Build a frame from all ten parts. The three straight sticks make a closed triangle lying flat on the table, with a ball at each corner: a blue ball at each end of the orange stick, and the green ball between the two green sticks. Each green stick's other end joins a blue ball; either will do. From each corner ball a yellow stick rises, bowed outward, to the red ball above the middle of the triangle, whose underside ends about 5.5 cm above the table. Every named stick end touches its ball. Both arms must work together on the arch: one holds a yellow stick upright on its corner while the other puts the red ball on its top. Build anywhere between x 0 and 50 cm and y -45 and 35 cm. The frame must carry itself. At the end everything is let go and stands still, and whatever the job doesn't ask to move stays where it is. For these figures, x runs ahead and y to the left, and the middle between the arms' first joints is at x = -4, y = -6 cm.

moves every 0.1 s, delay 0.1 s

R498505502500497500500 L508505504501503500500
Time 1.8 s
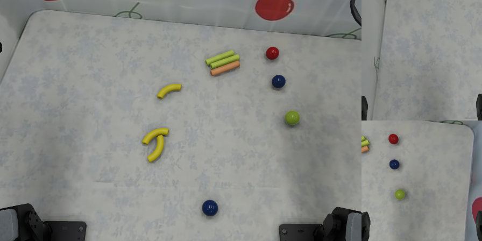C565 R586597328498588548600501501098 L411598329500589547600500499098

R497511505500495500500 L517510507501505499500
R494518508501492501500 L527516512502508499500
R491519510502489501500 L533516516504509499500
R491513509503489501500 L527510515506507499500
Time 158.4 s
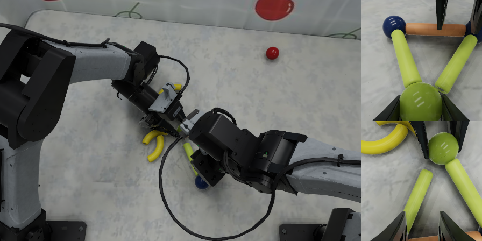C565 R508659302465588533572503569031 L501666319574547452446500416034

R496495498501520499500
R497495499501517499500
R498494499501517499500
R498494499501517499500
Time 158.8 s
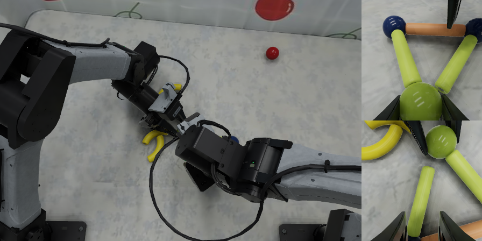C565 R507659300471588537582502558031 L501666319574547452446500416034

R497494498501516498500
R499495500502514498500
R501495502502510498500
R503495504502507499500
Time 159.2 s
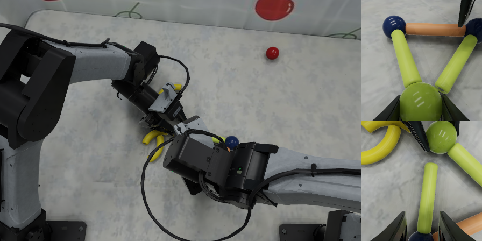C565 R505659298477589539588502547031 L501666319574547452446500416034

R502494505503505499500
R501494505503504499500
R501494505503503499500
R500495504
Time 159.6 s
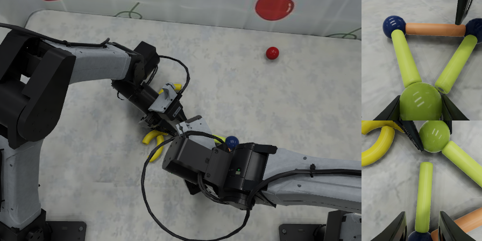C565 R506658299478588541590501544031 L501666319574547452446500416034

R500497502
hold
hold
hold
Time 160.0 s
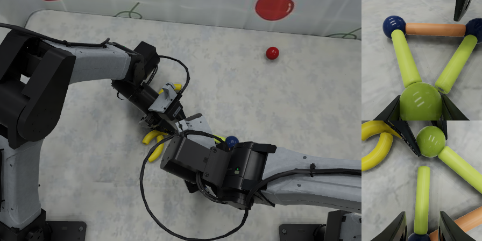C565 R506657299480588543590500543031 L501666319574547452446500416034

hold
hold
R498508502500502500500
R497516505500504501500
R497515505500504501500
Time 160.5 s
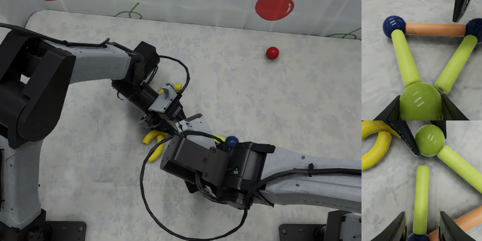C565 R506658299481588543591499542031 L501666319574547452446500416034

R497515506501504502500
R499515506502505502500
R500517506502505502500
R502516505501504501500
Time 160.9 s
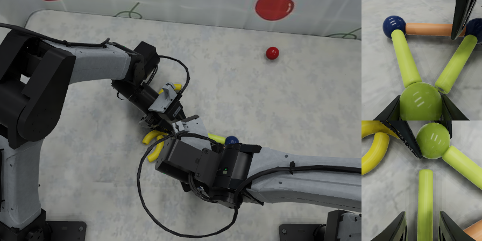C565 R504662301482588544592499539031 L501666319574547452446500416034

R502513504501503501500
R502511504
R503513504
R504512503
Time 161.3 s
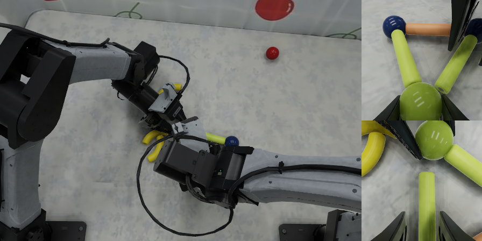C565 R503666302482587545593500538031 L501666319574547452446500416034

R504512503
R504511503
R504510502
R505509502
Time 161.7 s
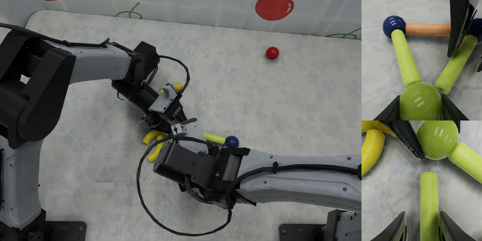C565 R503667302482587545593500537031 L501666319574547452446500416034

R505507502
R506506502
R506506502
R506506502
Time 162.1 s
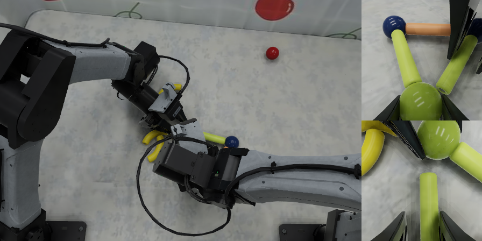C565 R503668302482587545593500537031 L501666319574547452446500416034

R505505501
R503503501
hold
hold
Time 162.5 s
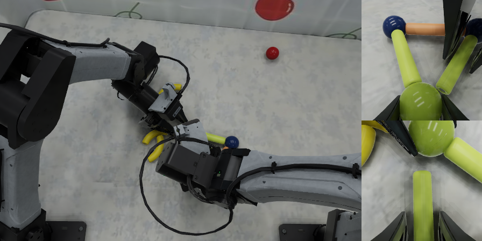C565 R504669302482587545593500537031 L501666319574547452446500416034

hold
hold
hold
R504502498499499498477
R507503497498500496477
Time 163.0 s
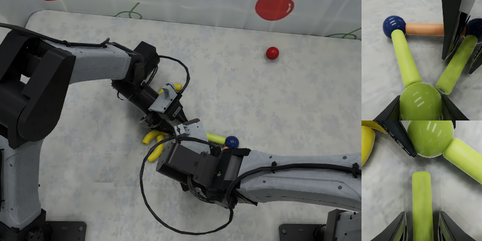C565 R504669302482587545593500536025 L501666319574547452446500416034

R503495500500501499488
R500487503501502501492
R501486503503504501492
R501486503504505502492
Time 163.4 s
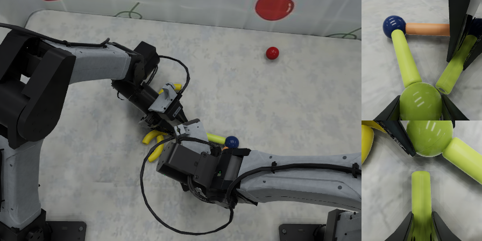C565 R505669302483587545593499536016 L501666319574547452446500416034

R501485503505506503490
R500485503506506504490
R499485501506505504490
R498486499505503504490
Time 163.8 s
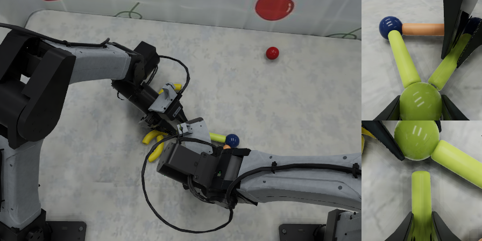C565 R506668304485586549595498532016 L501666319574547452446500416034

R499489498504502503490
R499490498502502503490
R498491498502501503490
R498490499502501503490
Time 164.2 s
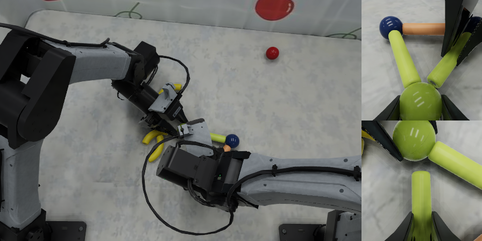C565 R506668304486585551595498530016 L501666319574547452446500416034

R498490499502501503490
R498490499502501503490
R498490499502501503490
R498492498501500503490
R499495499
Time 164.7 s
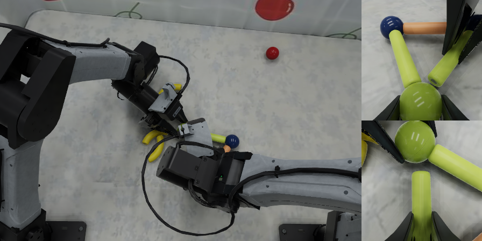C565 R506667303485584552595499530016 L501666319574547452446500416034

hold
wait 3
L502500500
L503500500
L504500499
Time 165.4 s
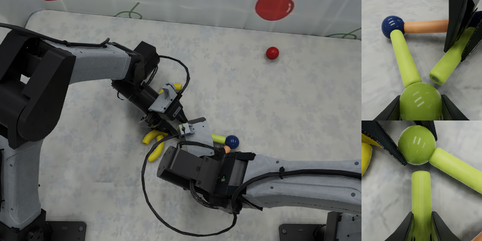C565 R506666303484583553595500530016 L501666319574547452446501416034

L503500498
L503500498
L502500498
L501500498
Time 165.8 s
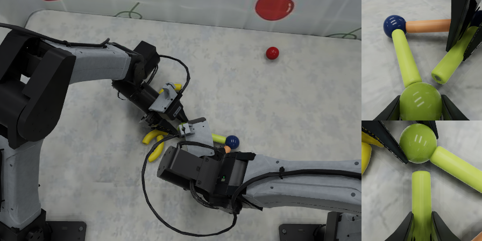C565 R506666303484584552595500530016 L501666320574547453446501416034

L501499498
L501499498
L501499498
L501499498
